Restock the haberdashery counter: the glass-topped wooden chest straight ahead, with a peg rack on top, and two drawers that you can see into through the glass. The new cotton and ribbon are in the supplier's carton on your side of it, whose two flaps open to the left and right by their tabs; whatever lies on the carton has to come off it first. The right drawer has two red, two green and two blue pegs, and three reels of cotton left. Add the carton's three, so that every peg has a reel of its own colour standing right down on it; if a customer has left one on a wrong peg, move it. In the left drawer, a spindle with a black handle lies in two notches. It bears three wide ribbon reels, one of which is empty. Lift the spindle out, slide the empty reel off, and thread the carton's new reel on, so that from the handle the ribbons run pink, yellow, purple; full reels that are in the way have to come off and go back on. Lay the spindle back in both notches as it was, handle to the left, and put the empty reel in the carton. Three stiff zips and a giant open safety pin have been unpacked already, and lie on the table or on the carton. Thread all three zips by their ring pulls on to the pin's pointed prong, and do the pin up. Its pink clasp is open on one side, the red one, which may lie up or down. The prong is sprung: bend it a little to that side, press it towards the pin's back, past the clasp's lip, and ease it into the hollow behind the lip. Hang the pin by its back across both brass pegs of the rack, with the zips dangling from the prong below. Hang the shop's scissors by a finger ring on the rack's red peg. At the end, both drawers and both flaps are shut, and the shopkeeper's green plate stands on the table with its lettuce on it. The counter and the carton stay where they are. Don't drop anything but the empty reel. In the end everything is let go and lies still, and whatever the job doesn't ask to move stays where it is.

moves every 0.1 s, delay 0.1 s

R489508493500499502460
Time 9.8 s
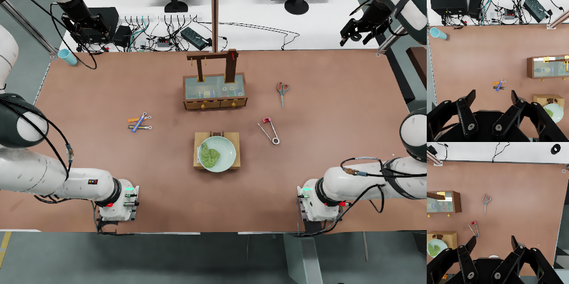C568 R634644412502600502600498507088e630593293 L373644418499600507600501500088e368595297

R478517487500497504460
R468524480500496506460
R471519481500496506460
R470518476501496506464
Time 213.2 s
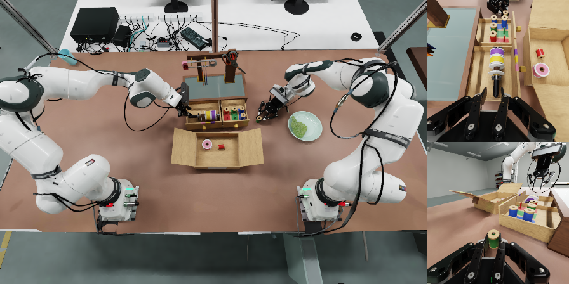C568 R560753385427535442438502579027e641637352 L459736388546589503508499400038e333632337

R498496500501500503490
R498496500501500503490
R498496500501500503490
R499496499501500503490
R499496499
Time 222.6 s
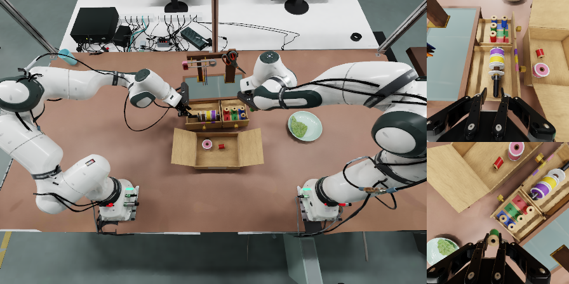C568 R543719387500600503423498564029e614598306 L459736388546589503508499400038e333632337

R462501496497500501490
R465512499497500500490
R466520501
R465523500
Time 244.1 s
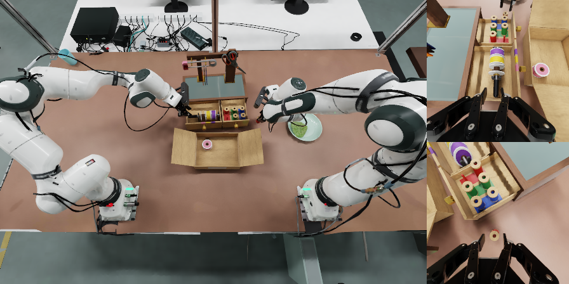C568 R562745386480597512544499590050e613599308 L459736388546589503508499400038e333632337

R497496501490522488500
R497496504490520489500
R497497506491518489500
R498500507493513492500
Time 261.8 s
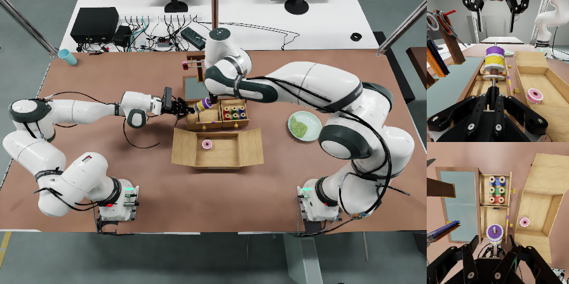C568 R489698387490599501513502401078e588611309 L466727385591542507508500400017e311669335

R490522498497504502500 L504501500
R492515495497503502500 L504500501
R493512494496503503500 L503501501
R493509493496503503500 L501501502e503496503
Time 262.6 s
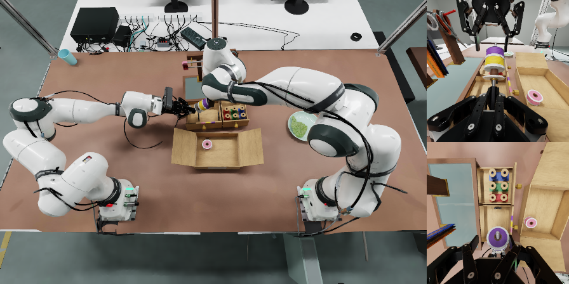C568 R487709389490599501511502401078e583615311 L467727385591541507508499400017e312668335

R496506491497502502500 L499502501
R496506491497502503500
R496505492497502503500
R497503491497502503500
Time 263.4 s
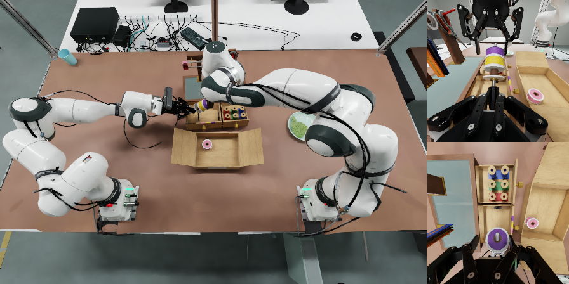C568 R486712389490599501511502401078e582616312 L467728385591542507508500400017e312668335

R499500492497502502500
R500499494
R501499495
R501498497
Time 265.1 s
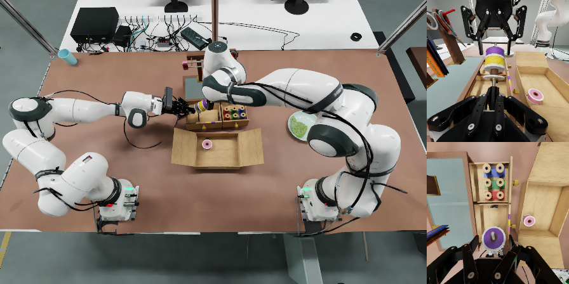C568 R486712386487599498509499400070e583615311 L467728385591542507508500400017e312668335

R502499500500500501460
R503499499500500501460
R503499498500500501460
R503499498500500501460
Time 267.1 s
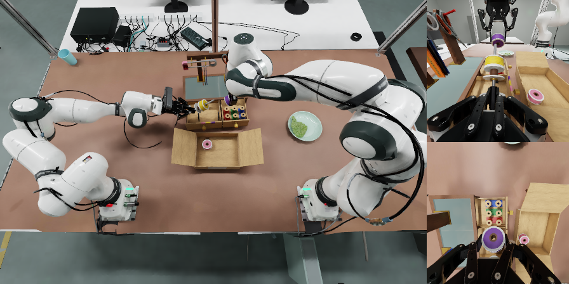C568 R518707387499600498509498400057e598604306 L467728385591542507508500400017e312668335

R540525508503499479490
R537525509503499480490
R536526511504499479490
R538527512504500478490
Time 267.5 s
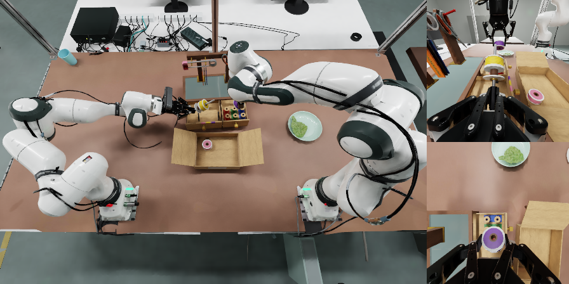C568 R529713387515599498509497400057e597604306 L467728385591542507508500400017e312668335

R536525512504500479490
R536526512504500479490
R538526512505499478490
R536523512505499479490
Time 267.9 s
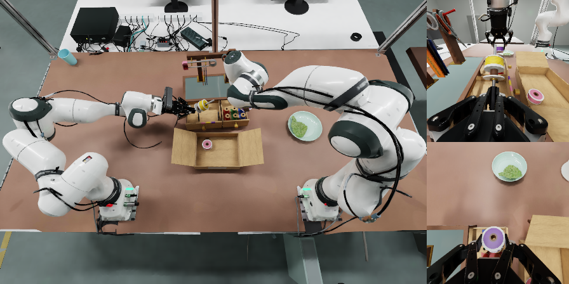C568 R540722388532595500508497400057e593607308 L467728385591542507508500400017e312668335

R537524512505499478490
R538523513504499478490
R537521513504499479490
R538522514505499479490
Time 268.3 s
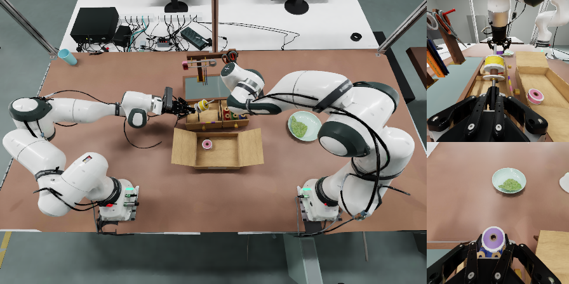C568 R551730388549587501508496400057e589611310 L467728385591542507508500400017e312668336

R538522514505498479490
R537521514505498480490
R536523514505498483490
R533523514505498487490
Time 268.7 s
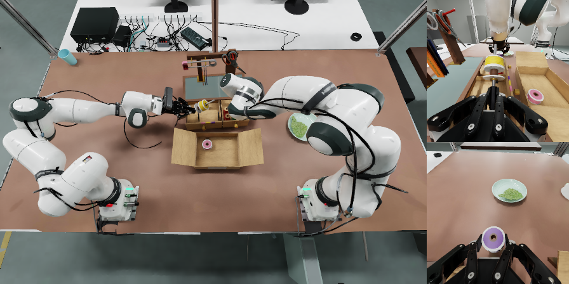C568 R562738389562578502508496400057e584615312 L467728385591542507508500400017e312668336

R530521514504498490490e489515508
R522515514504498492490e492511507
R514514513504498494490
R507514513504498496490
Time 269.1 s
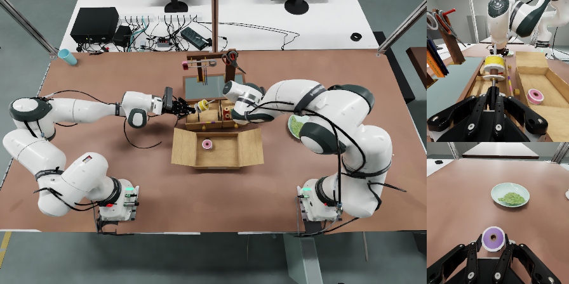C568 R571745389569573502507496400057e581619314 L467728385591542507508500400017e312668336

R503515513504498497490
R501514513504498497490
R501513513503498497490
R500511513503498497490
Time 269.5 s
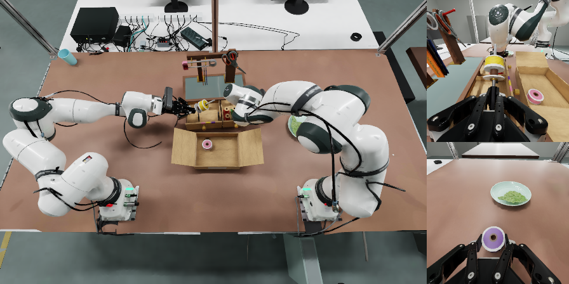C568 R572749389569572502507497400057e580620315 L467728385591542507508500400017e312668336

R500510514503498498490
R499508514504498498490
R499507514504498498490
R499507513503498497490
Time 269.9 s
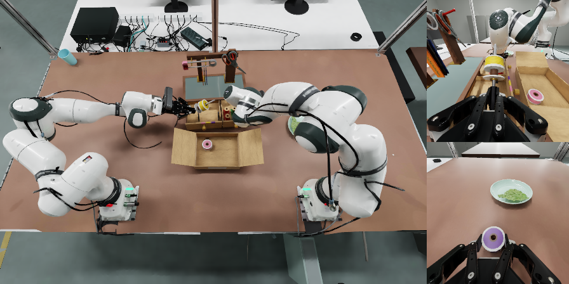C568 R572752390569572502507497400057e579622316 L467728385591542507508500400017e312668336

R499505513503498497490
R499504513503498497490
R499502514503498498490
R498501515503498498490
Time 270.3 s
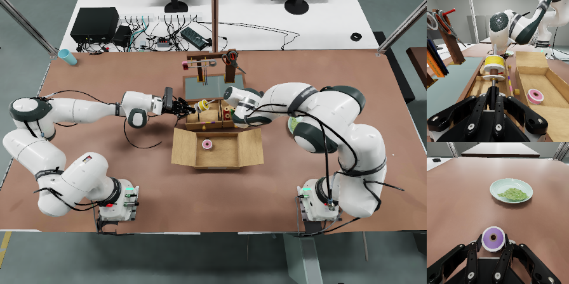C568 R573753389570572502507497400057e579623316 L467728385591542507508500400017e312668336

R498501515503498498490
R498501513503498498490
R498501510502499498490
R499501506
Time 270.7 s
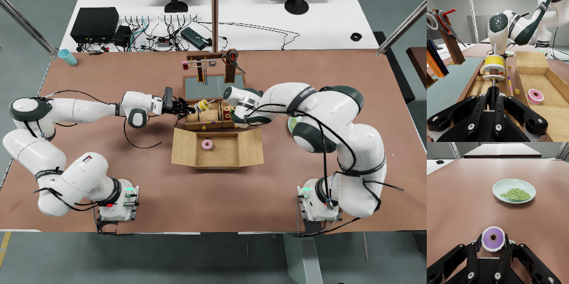C568 R572753392570571505508499400057e578623316 L467728385591542507508500400017e312668336

R500500503
R501499500
R501497499
R502497498
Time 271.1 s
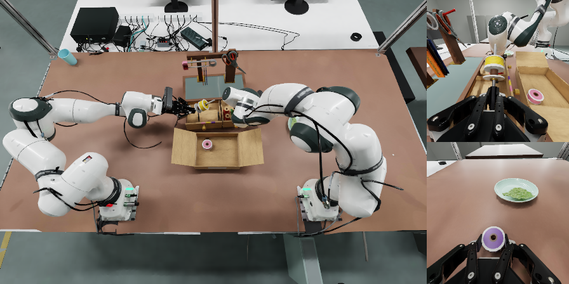C568 R572754393571571506509499400057e577625317 L467728385591542507508500400017e312668335

R502497498
R501497498
R501498498
R500498498
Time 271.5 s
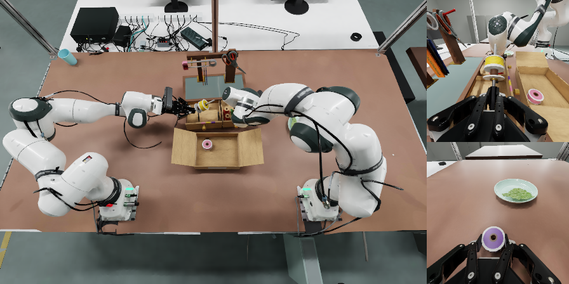C568 R572754393571570506509499400057e577625317 L467728385591542507508500400017e312668335

R500498499
R500498499
R500498499
R500498499
R500498499
R500498499
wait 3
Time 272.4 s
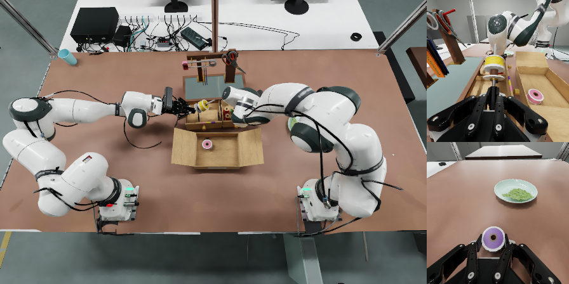C568 R572753393571570506508499400057e577625317 L467728385591542507508500400017e312668335

R501501498
R501501498
R501501498500500500519
R501501498500500500519
R501501498500500500519
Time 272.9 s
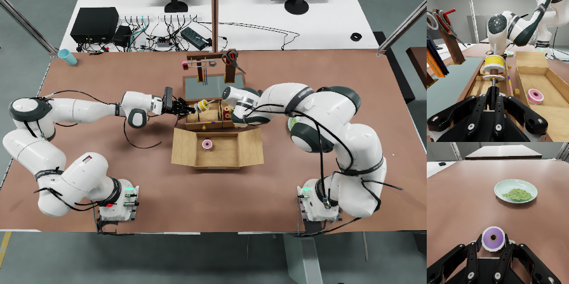C568 R572753393571570505508499400059e577625317 L467728385591542507508500400017e312668335

R500501499500499500515
R487487498
R473473498500499501500
R460458497500500507500
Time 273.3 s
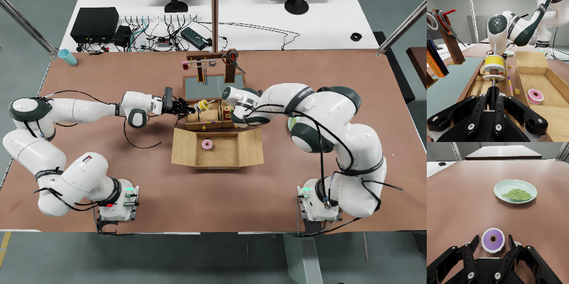C568 R571752392571570506509499400076e578623316 L467728385591542507508500400017e312668335

R452448497499500513500
R447447496498501519500
R445449495496501522500
R441455494495500524500
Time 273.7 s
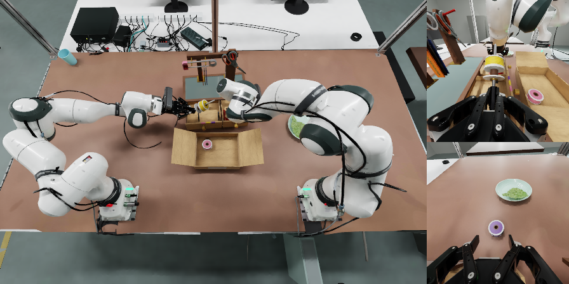C568 R558738392563578507509502400076e582617312 L467728385591542507508500400017e312668335

R437461495495500524500
R439471497495500523500
R443478500496500521500
R448484502496499519500
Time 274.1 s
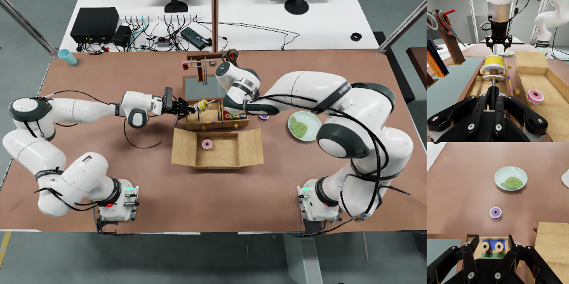C568 R542725389544590505508501400076e588610309 L467728385591542507508500400017e312668335

R449486502496499518500
R448485502496499518500
R447484502497500518500
R447483502497500518500
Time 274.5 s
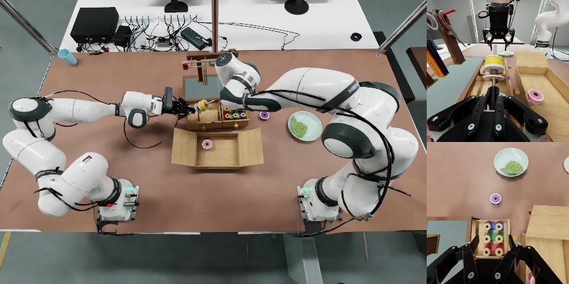C568 R528719388528596503508501400076e590609308 L467728385591542507508500400017e312668335

R446482502497499518500
R447482502497499518500
R447482502497499519500
R447482503497499519500
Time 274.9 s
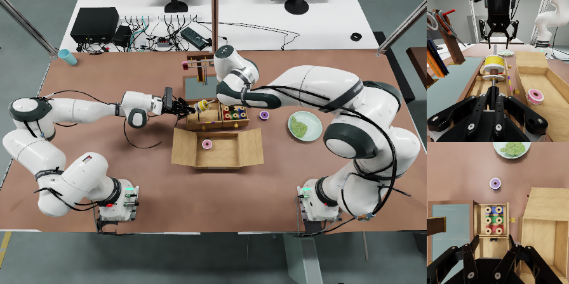C568 R513713387510599502508501400076e591608308 L467728385591542507508500400017e312668335

R448482503497499518500
R448480503497499516500
R447480503497499515500
R447480503498499514500
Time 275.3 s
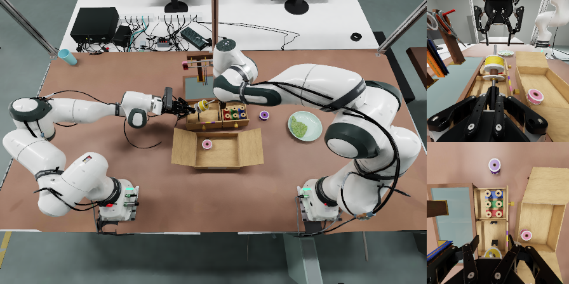C568 R501707385497600500508500400076e591608308 L467728385591542507508500400017e312668335

R446487505498499511500
R446495506498499508500
R456512508498499506500
R466526509498500504500
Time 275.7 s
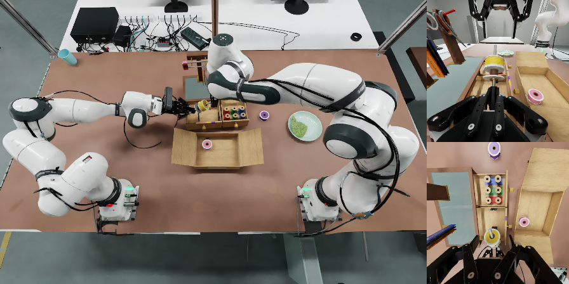C568 R490701384488599500509501400076e590610308 L467728385591542507508500400017e312668335

R475532509498501503500
R480528509498501503500
R482523508498501503500
R483517507498501503500
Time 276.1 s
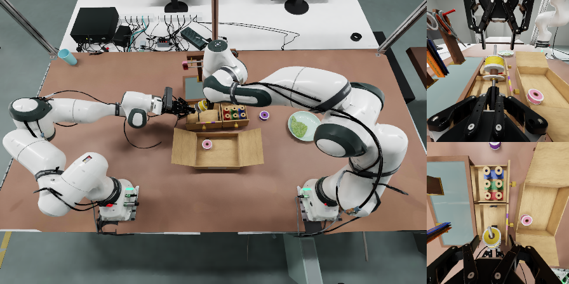C568 R486709384488599499510500400076e586613311 L467728385591542507508500400017e312668335

R484515507498501503500
R484514506498501503500
R484515506499501503500
R484512507499501503500
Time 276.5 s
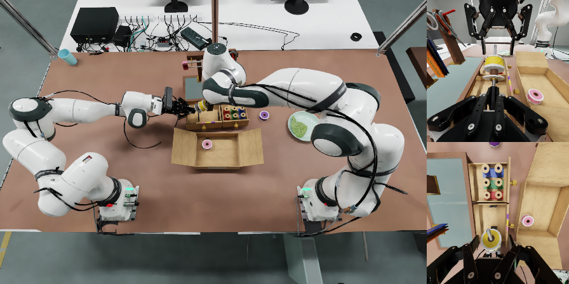C568 R485711384488599499510500400076e585614311 L467728385591542507508500400017e312668335

R484513506499501503500
R485514506498501503500
R485512506498501503500
R486510506499501503500
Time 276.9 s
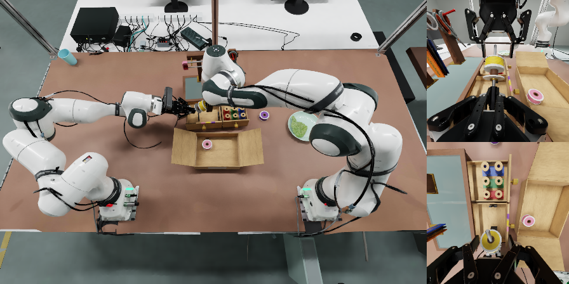C568 R485713384488599499510500400076e584615312 L467728385591542507508500400017e312668335

R486508507499501503500
R486506506499501503500
R487506506499501503500
R487506506499501503500
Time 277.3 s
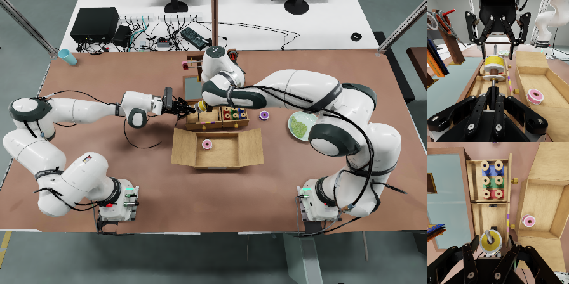C568 R484714384487599499509500400076e583616312 L467728385591542507508500400017e312668335

R488506506
R491505505
R495503504
R498500502
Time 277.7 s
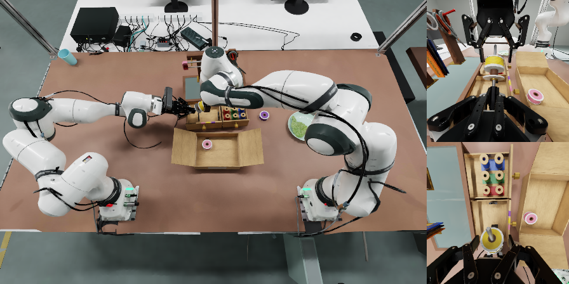C568 R481716385486599499508500400076e582617313 L467728385591542507508500400017e312668335

R501498501
R503497500
R503498499
R503498498
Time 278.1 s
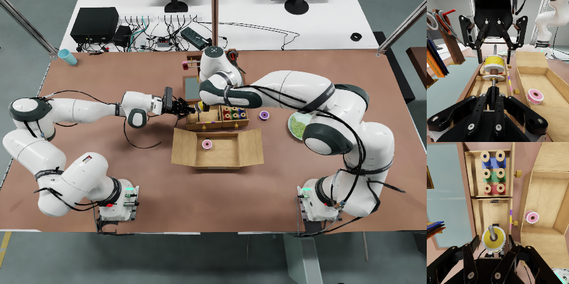C568 R480716386485599499508500400076e581618314 L467728385591542507508500400017e312668335

R503499497
R502499497
R502499497
R502499497
R503499497
R503499497
R503499498
R503499498
R503499498
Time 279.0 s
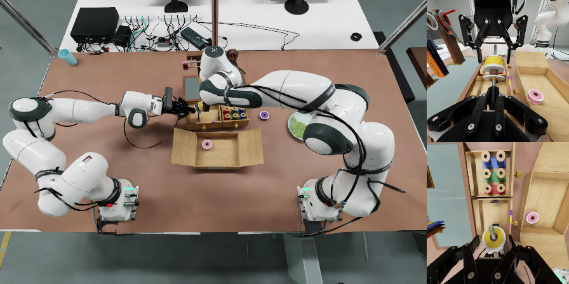C568 R480716386485599499509500400076e582618314 L467728385591542507508500400017e312668335

R502500498
hold
hold
hold
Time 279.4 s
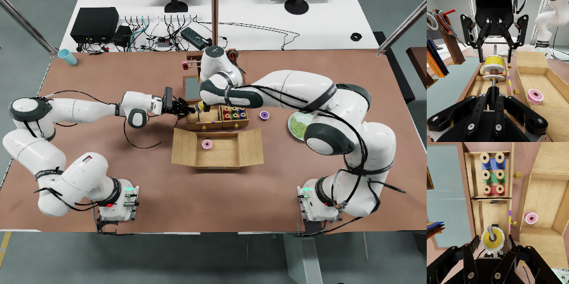C568 R481716386485599498509500400076e582618313 L467728385591542507508500400017e312668335

hold
hold
R500500501500500501460
R500501501500500501460
R500501501500500502460
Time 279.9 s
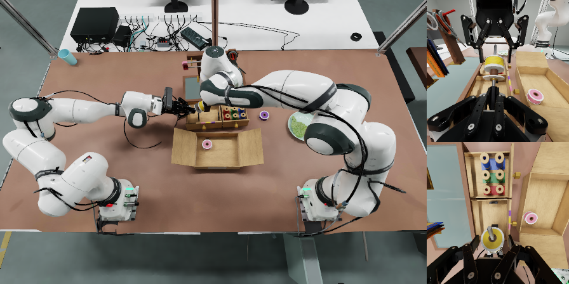C568 R481716386485599498509499400061e582618313 L467728385591542507508500400017e312668335

R500501501500500502460
R499501500500500502460
R500501500500500502460
R500501500500500501460
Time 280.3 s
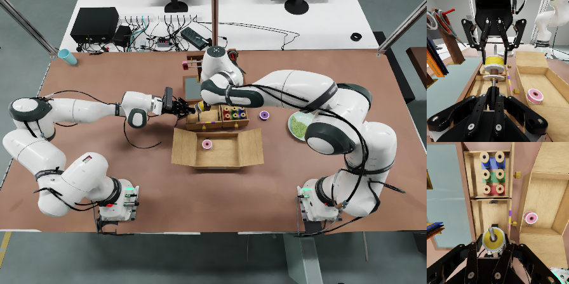C568 R481716386484599498509499400057e583617314 L467728385591542507508500400017e312668335

hold
R505498500
R511494501
R520487501
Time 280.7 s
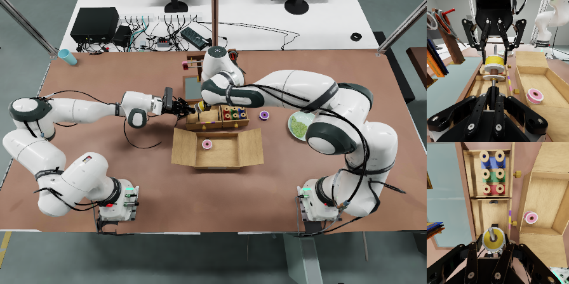C568 R482716386483599498509499400057e583617313 L467728385591542507508500400017e312668335

R529481502
R535477502
R538474502
R539474501
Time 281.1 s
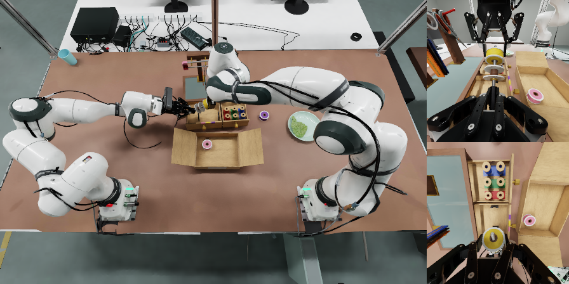C568 R488711387483598498509499400057e588613312 L466728385591542507508500400017e312668335

R538474501
R538474500
R538475501
R542481498500499497490
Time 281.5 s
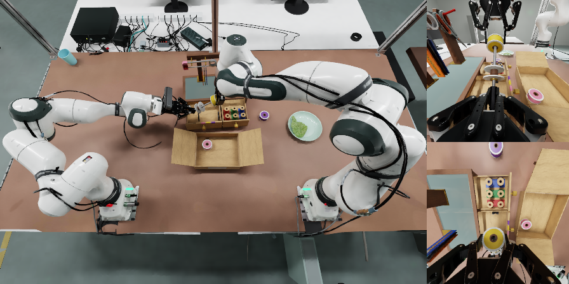C568 R500703388482598498509500400057e596606308 L466728385591542507508500400017e312668335

R547486495500498495490
R540492494500497495490
R543498495501496491490
R547503496502495488490
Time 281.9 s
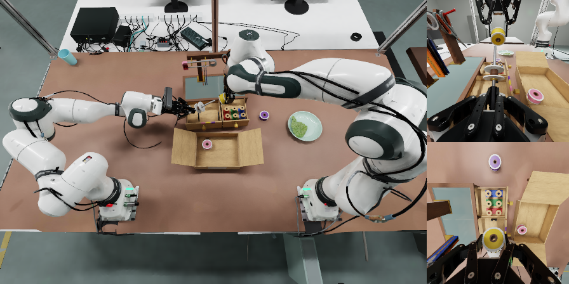C568 R509700386484599497511498401057e601602305 L466728385591542507508500400017e312668335

R549506497503494486490
R551509501504493485490
R552510505504492483490
R548510507504492484490
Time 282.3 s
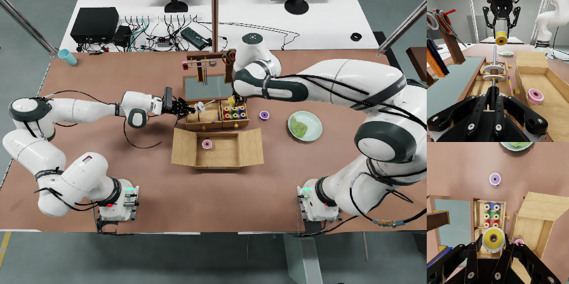C568 R522704384496600497517498401057e605600303 L466728385591542507508500400017e312668335

R547512512505491483490
R546513516506491483490
R543513517506492483490
R540515521506492483490
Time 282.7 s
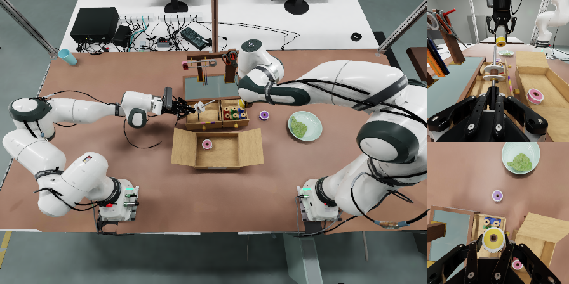C568 R535709386511599501525499403057e606600303 L466728385591542507508500400017e312668335

R539517526506491483490
R535518528506492483490
R532522533507492483490
R530524537508491482490
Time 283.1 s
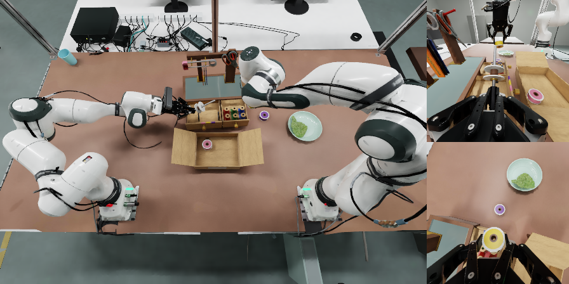C568 R548715391526596508534498406057e605601304 L466728385591542507508500400017e312668335

R526524537508491483490
R524525540509491483490
R523525542510491483490
R521523542510492484490
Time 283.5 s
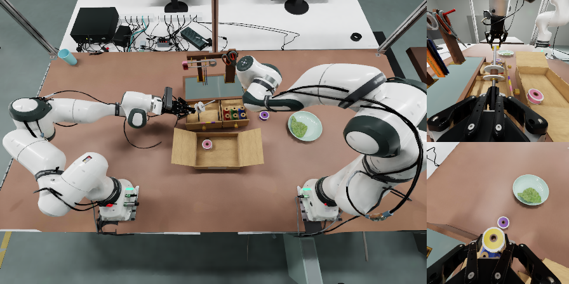C568 R558723398539591516543497410057e600604308 L467728385591542507508500400017e312668335

R521523544511492484490
R521522545512492484490
R519520545512492485490
R520521545512493486490
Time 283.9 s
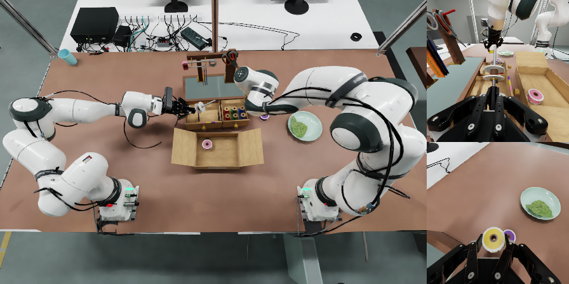C568 R565731405548584524550496413057e596607312 L467728385591542507508500400017e312668335

R521521546512494487490
R521520545512494487490
R522522544511495490490
R519521541510496492490e483524520
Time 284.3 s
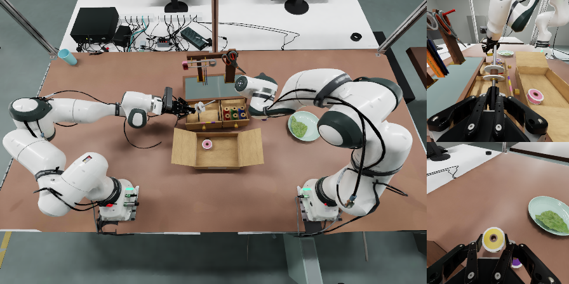C568 R573739413555577532555496417057e592612316 L467728385591542507508500400017e312668335

R517519538509497494490
R511512533508498495490
R506512529507499497490
R501511526506499497490
